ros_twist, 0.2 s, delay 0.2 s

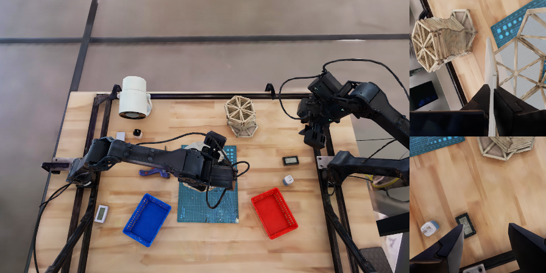R 111 -311 225, 10 33 -94, 95 -31 -1, 39. L 30 -7 197, 62 -27 -74, -65 36 -67, 3. Camera -305 15 1054, 42 0 -91, -1 -100 0

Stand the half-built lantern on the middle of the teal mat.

right_twist: {linear: {x: 0.000, y: 0.000, z: 0.000}, angular: {x: 0.00, y: 0.00, z: 0.00}}
right_gripper: {position: 0.040}
left_twist: {linear: {x: -0.060, y: -0.019, z: -0.047}, angular: {x: 0.02, y: 0.00, z: -0.21}}
left_gripper: {position: 0.000}
